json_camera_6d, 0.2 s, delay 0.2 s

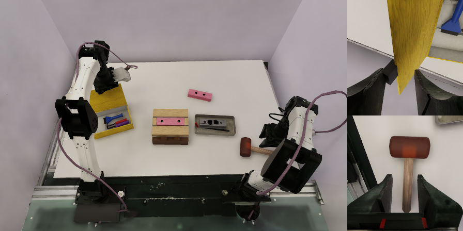R 382 109 890, -1 56 83, 20 -81 55, 42. L -342 -130 981, -9 32 94, 31 91 -28, 43. Camera 944, 0 -52 -85
{"right": {"position": [0.382, 0.109, 0.890], "rotation": [-0.980, -0.169, 0.105, 0.199, -0.809, 0.553], "gripper": 0.042}, "left": {"position": [-0.342, -0.130, 0.981], "rotation": [0.948, -0.266, 0.176, 0.307, 0.910, -0.279], "gripper": 0.043}}

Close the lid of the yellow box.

{"right": {"position": [0.382, 0.109, 0.890], "rotation": [-0.980, -0.168, 0.106, 0.198, -0.809, 0.553], "gripper": 0.042}, "left": {"position": [-0.333, -0.122, 0.975], "rotation": [0.949, -0.270, 0.161, 0.300, 0.932, -0.205], "gripper": 0.043}}
